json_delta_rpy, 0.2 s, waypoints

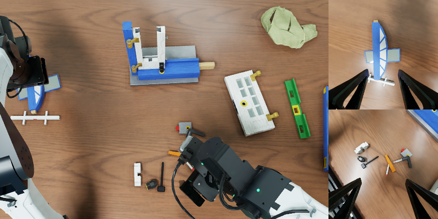R 180 -38 99, 33 41 -85, 78 -62 0, 91. L 414 388 85, 23 8 -97, 23 -97 -3, 60. Camera 34 36 901, 34 0 -94, 0 -100 0

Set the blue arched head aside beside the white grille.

{"right": {"position": {"x": 0.1, "y": 0.0, "z": 0.1}}, "left": {"position": {"x": 0.4, "y": 7.4, "z": -8.6}, "rotation": {"roll": -1.3, "pitch": 2.2, "yaw": 0.0}}}
